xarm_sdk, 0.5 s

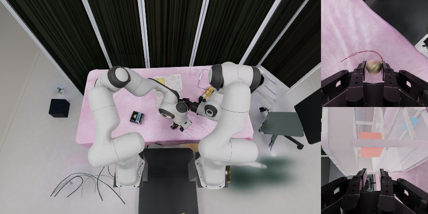R 452 -83 154, 49 85 -20, -10 -17 -98, 26. L 283 -64 78, 3 1 -100, -66 75 -1, 27. Camera -193 35 1323, 45 2 -89, 1 -100 -2
right.set_servo_cartesian([451.9, -83.1, 153.9, -101.6, 0.2, -30.4])
right.set_gripper_position(256)
left.set_servo_cartesian([282.6, -64.0, 77.8, -179.3, 1.7, -138.5])
left.set_gripper_position(267)

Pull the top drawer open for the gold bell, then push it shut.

right.set_servo_cartesian([453.4, -37.4, 131.7, -101.8, -0.1, -30.6])
left.set_servo_cartesian([300.6, -34.2, 129.4, -178.2, 4.9, -143.0])
left.set_gripper_position(2)
